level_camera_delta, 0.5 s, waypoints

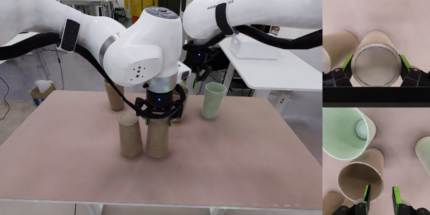R 127 371 633, -8 100 0, 100 8 -4, 38. L 3 403 442, 0 99 17, 100 1 -4, 70. Camera 555, 2 61 79, 100 -3 0

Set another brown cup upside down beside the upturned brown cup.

R499521501500500500499 L501513501500500500460
